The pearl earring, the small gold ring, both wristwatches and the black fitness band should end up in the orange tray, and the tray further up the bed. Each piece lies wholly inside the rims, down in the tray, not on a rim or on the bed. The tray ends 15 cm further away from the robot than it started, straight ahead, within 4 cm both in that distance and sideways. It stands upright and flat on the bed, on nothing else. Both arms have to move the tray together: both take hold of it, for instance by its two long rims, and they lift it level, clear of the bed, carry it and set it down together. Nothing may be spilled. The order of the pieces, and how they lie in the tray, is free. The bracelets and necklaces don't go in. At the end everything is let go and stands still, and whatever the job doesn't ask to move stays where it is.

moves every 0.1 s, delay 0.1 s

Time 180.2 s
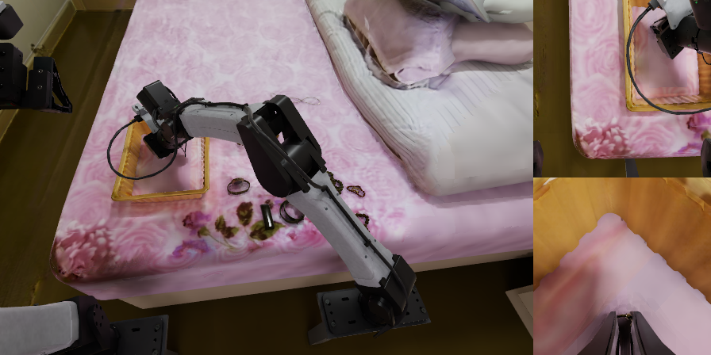C553 R434639378451579538562501578013 L419566326495589546599500511098

R500497501500500500507
R500497500
R500497500
R499497500
R496485500
R493473500
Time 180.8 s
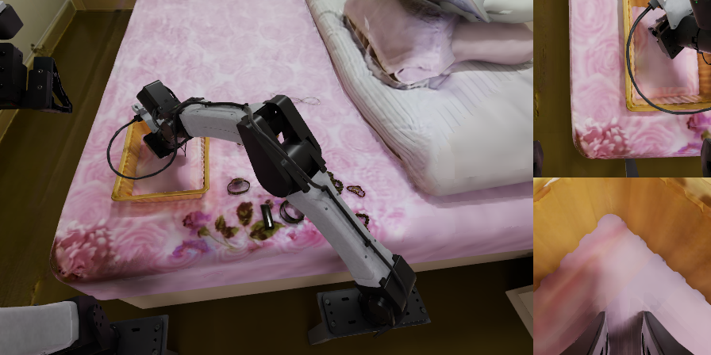C553 R434638378451578538562501578023 L419566326495589546599500511098

R502458500
R514454498498501498500
R534471493493505494500
R543475493491508494500
R550479497490511495500
